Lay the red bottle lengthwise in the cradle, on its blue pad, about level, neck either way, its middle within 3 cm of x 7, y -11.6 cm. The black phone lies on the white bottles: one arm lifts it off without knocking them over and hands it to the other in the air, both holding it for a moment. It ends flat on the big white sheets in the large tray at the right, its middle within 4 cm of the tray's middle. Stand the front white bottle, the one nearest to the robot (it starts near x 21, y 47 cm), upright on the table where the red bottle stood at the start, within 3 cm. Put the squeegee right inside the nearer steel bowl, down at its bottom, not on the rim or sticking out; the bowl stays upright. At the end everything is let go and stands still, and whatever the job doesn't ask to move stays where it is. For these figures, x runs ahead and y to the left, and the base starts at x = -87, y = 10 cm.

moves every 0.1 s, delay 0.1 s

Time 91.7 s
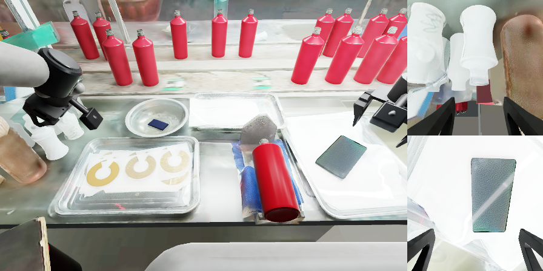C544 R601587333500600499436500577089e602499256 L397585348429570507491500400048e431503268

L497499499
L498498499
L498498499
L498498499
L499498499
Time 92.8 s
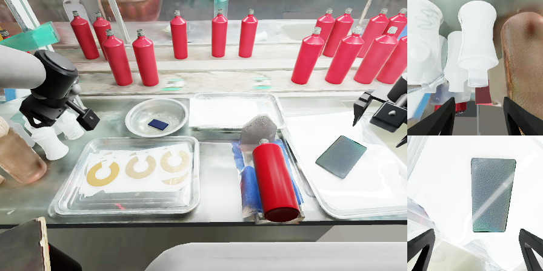C544 R601587333500600499436500577089e602499256 L394586348429571506492500400048e431504268

L494508502
L492509502
L490511501
L491512501
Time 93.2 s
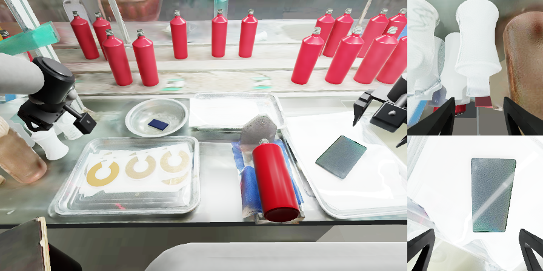C544 R601587333500600499436500577089e602499256 L390590349429571506492500400048e430506270

L491511502
L492510501
L496507501
L500503501
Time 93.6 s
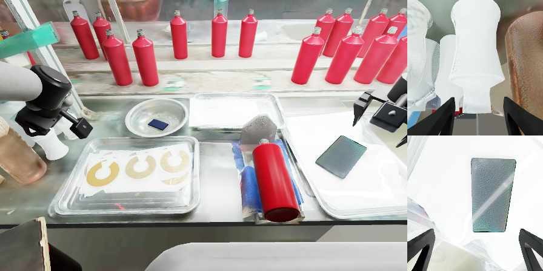C544 R601587333500600499436500577089e602499256 L386594349429571506492500400048e429509271

L501500502501500500460
L501500502501500500460
L502500501500500500466
L501500500500500500475
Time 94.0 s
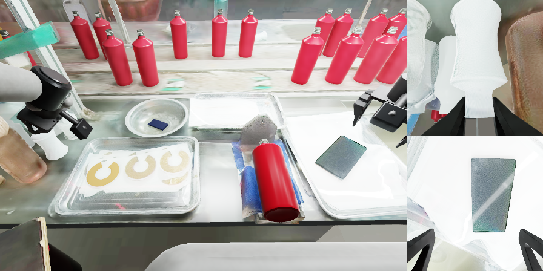C544 R601587333500600499436500577089e602499256 L386594349429571506492500400026e429509271

L500500500500500500475
L500500500500500500475
L500485500
L500470500
L501457501
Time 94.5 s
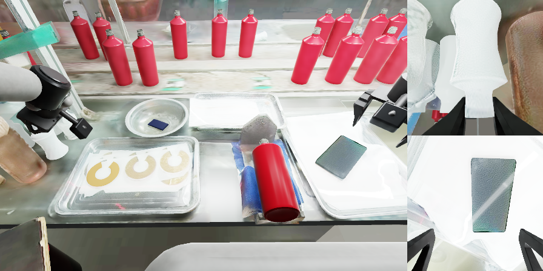C544 R601587333500600499436500577089e602499256 L386592349430571506492500400026e430508270

L499455500
L499472498
L500488499
L501497498
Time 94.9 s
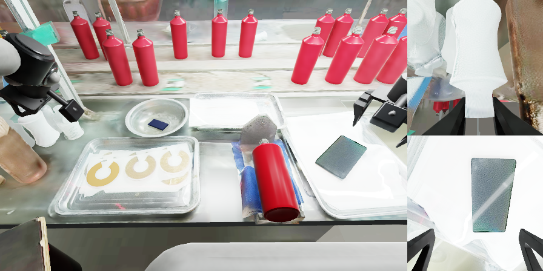C544 R601587333500600499436500577089e602499256 L386579350429570507492502400026e430503266

L501498498
L501498498
L501499498
hold
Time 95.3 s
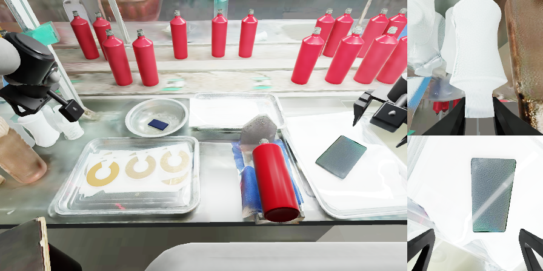C544 R601587333500600499436500577089e602499256 L386579350429570506492501400026e430503266

hold
hold
hold
L506498499500501500490
L511497498
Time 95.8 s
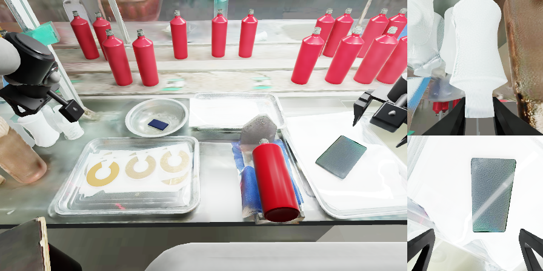C544 R601587333500600499436500577089e602499256 L387580349429571506492500400026e430503266

L514495498500502501490
L513494499501502501490
L512496498
L512495498501502501490
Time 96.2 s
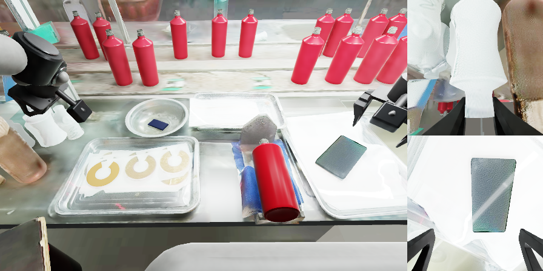C544 R601587333500600499436500577089e602499256 L393579349430571509488501401026e431501264

L512495498500502501490
L513495498500503500490
L512495498
L513495498501502501490
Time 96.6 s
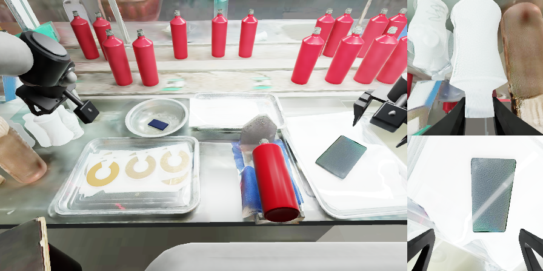C544 R601587333500600499436500577089e602499256 L399578348430571511485500401026e431500263

L513495497501502501490
L510496498
L509496499501502500490
L510497498500503501490
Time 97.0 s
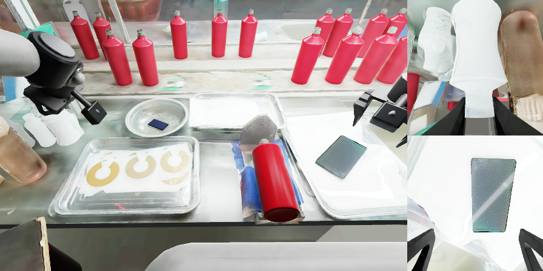C544 R601587333500600499436500577089e602499256 L404577348431571513482501402026e432499261

L514497498500503501490
L514496499501503501490e497499496
L513496499501503500490e496500495
L513498498500503499490
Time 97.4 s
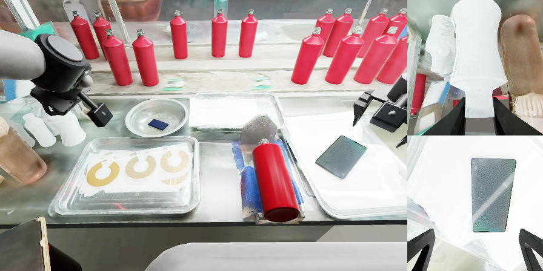C544 R601587333500600499436500577089e602499256 L409576347431570517477500403026e432498260

L507499497
L510499498500502500490
L512498499501503501490
L514498499501505501490
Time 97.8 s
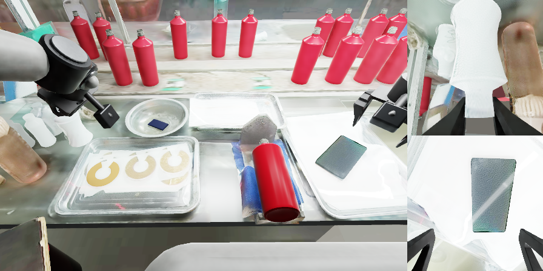C544 R601587333500600499436500577089e602499256 L414576346432571519473500404026e431498259

L514498499500505501490
L514498500501505500490
L515497500501505500490
L513498499501504500490
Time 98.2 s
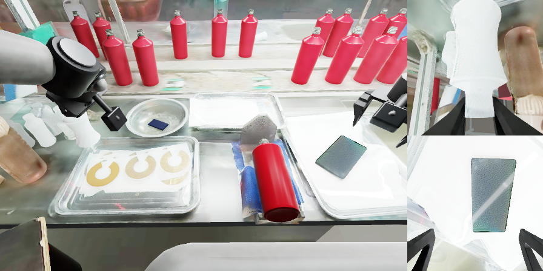C544 R601587333500600499436500577089e602499256 L420576345433571523468500405026e432497258

L513498501501504500490e497501498
L513498501501505500490e497502498
L514501498500504500490
L513502497500504500490
